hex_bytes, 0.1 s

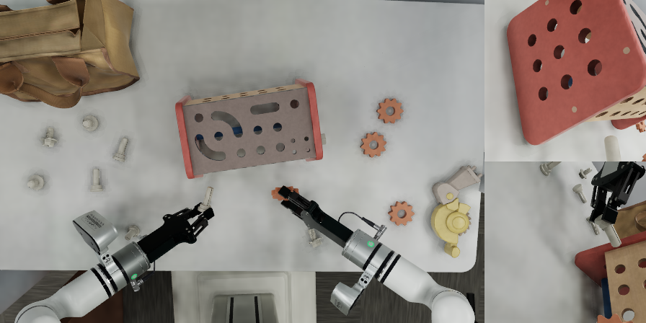R 88 763 -172, -75 49 44, -18 -80 57, 48. L -79 757 -197, 72 57 40, 66 -74 -15, 25. Camera 858, 0 99 -13, 100 0 0

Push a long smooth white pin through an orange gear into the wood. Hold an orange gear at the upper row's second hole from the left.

8228498527C87FD72764280283E81F7D5853738CBC
